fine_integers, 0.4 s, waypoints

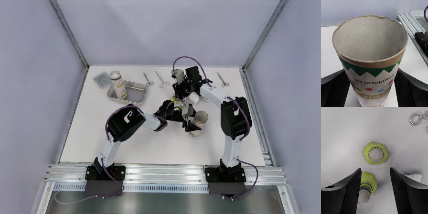R 448 -81 99, 45 52 -73, 75 -66 -1, 48. L 239 -180 131, -15 -99 1, -99 15 -1, 64. Camera -171 16 963, 52 1 -86, 1 -100 -1
44783,-8113,9918,-24284,-10850,-9574,4783,23919,-17976,13053,10865,-12748,11076,6439

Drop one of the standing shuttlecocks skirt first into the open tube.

46819,-6009,6274,-24254,-10922,-9604,4665,24015,-17796,12775,11125,-12711,10825,5040
